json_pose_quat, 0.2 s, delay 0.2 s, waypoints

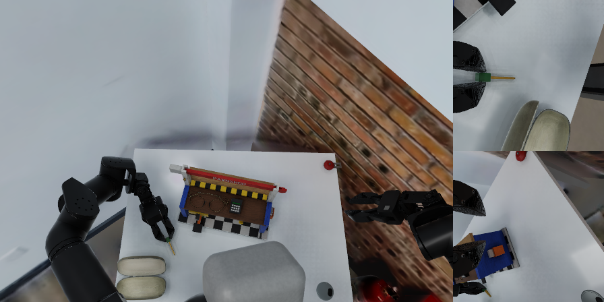R 352 -353 227, 21 55 -81, -84 52 13, 37. L 283 239 16, -55 -29 -78, -47 88 1, 13. Camera 75 47 1248, 41 -1 -91, 1 -100 2
{"right": {"position": [0.352, -0.353, 0.227], "rotation": [0.234, -0.444, 0.840, 0.204], "gripper": 0.037}, "left": {"position": [0.283, 0.239, 0.016], "rotation": [0.321, 0.230, -0.916, 0.077], "gripper": 0.013}}

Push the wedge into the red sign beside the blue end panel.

{"right": {"position": [0.352, -0.354, 0.228], "rotation": [0.231, -0.447, 0.839, 0.205]}, "left": {"position": [0.283, 0.239, 0.021], "rotation": [0.321, 0.235, -0.914, 0.076], "gripper": 0.000}}
